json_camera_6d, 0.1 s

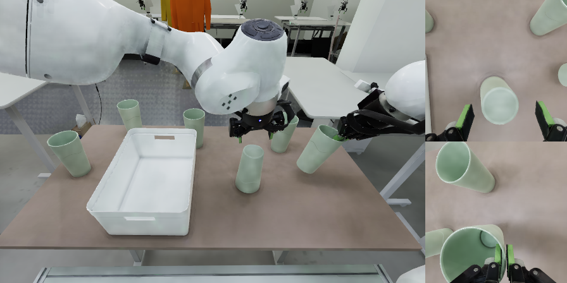R 413 -7 648, -28 49 83, 95 25 18, 6. L 130 -9 612, 15 50 85, 99 -13 -10, 83. Camera 576, 2 -78 -63
{"right": {"position": [0.413, -0.007, 0.648], "rotation": [0.118, -0.837, 0.534, 0.952, 0.248, 0.180], "gripper": 0.006}, "left": {"position": [0.130, -0.009, 0.612], "rotation": [-0.061, -0.858, 0.510, 0.987, -0.127, -0.095], "gripper": 0.083}}

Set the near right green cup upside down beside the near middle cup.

{"right": {"position": [0.387, -0.022, 0.636], "rotation": [0.163, -0.818, 0.551, 0.885, 0.368, 0.285], "gripper": 0.000}, "left": {"position": [0.120, -0.024, 0.598], "rotation": [-0.109, -0.843, 0.527, 0.948, -0.248, -0.200], "gripper": 0.083}}
